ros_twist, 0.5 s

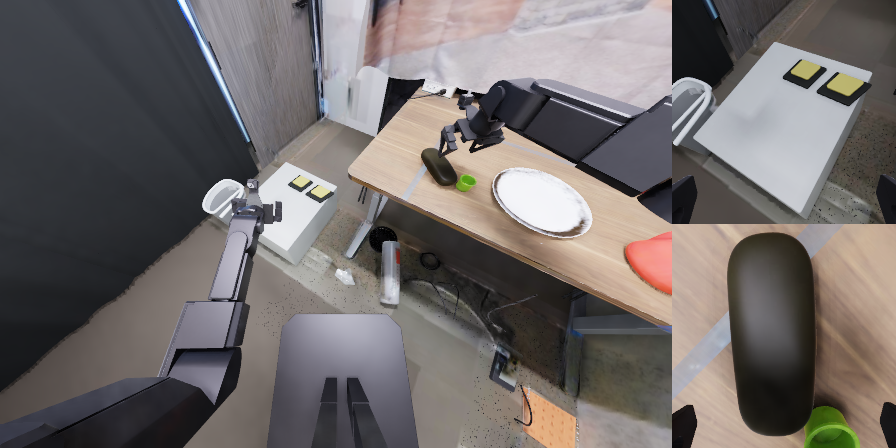R 683 -332 96, 20 4 -98, 19 -98 0, 99. L 601 279 -52, 83 11 -54, 2 -99 -16, 99. Base. Camera 218 23 471, 50 0 -87, 0 -100 0

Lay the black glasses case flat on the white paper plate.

right_twist: {linear: {x: 0.001, y: 0.015, z: -0.002}, angular: {x: 0.01, y: 0.00, z: 0.03}}
right_gripper: {position: 0.100}
left_twist: {linear: {x: 0.000, y: 0.000, z: 0.000}, angular: {x: 0.00, y: 0.00, z: 0.00}}
left_gripper: {position: 0.099}
cmd_vel: {linear: {x: 0.000, y: 0.000}, angular: {z: 0.000}}
